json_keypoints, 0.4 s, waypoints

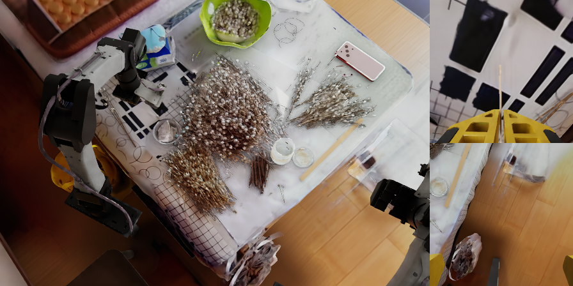R 274 -353 309, 43 1 -90, 0 -100 -1, 94. L 326 385 66, 1 0 -100, -100 -8 -1, 1. Camera -59 -77 1088, 33 17 -93, 45 -89 0
{"right": {"points": [222.1, -353.5, 417.0, 273.7, -295.6, 309.2, 273.8, -409.6, 308.2]}, "left": {"points": [324.9, 385.0, 185.6, 315.0, 384.6, 65.6, 336.4, 386.2, 65.7]}}

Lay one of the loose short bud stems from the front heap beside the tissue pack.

{"right": {"points": [222.0, -353.5, 417.1, 273.7, -295.6, 309.3, 273.8, -409.5, 308.3]}, "left": {"points": [339.9, 419.6, 134.9, 327.1, 417.8, 15.2, 346.9, 420.3, 14.7]}}
